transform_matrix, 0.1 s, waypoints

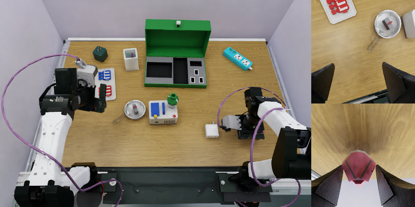R 203 -376 38, 0 -14 -99, 100 -5 0, 55. L 258 280 198, 63 -21 -75, -23 -97 8, 82. Camera -172 50 947, 49 0 -87, 0 -100 0
right matrix: 0.046 0.999 -0.002 0.203 0.990 -0.046 -0.135 -0.376 -0.135 0.004 -0.991 0.038; gripper: 0.055
left matrix: 0.741 -0.232 0.631 0.258 -0.125 -0.970 -0.209 0.280 0.660 0.076 -0.747 0.198; gripper: 0.082

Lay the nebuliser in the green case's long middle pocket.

right matrix: 0.121 0.991 0.057 0.217 0.984 -0.128 0.127 -0.383 0.133 0.040 -0.990 0.091; gripper: 0.015
left matrix: 0.513 -0.494 0.702 0.275 -0.109 -0.849 -0.517 0.215 0.851 0.189 -0.489 0.209
